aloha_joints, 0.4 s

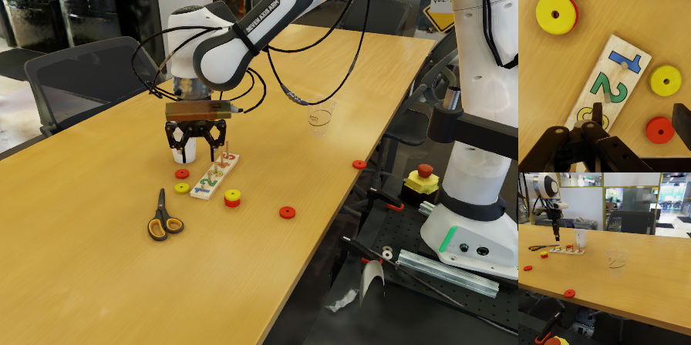R joints 3 21 16 -112 -7 133 72, 589 189 84, 1 2 -100, 77 64 2, 64. Camera 29 830 587, 43 -72 -54, -86 -52 0
[0.049, 0.367, 0.274, -1.956, -0.122, 2.324, 1.259, 0.72]

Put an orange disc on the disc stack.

[0.076, 0.654, 0.213, -1.653, -0.189, 2.293, 1.235, 0.72]
